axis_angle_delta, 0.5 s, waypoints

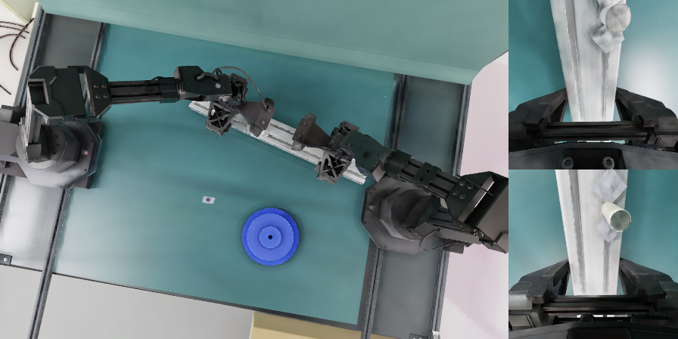R 110 -251 48, 0 3 -100, 97 -24 -1, 60. L 180 35 45, -1 0 -100, -97 25 1, 60. Camera -68 -87 1115, 10 2 -99, 18 -98 0

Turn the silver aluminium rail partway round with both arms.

right position: 2.3 0.5 0.1; rotation: -0.12 0.01 0.99 11.5; gripper: 2.0
left position: -3.5 2.1 1.2; rotation: 0.00 -0.02 1.00 11.6; gripper: 2.0
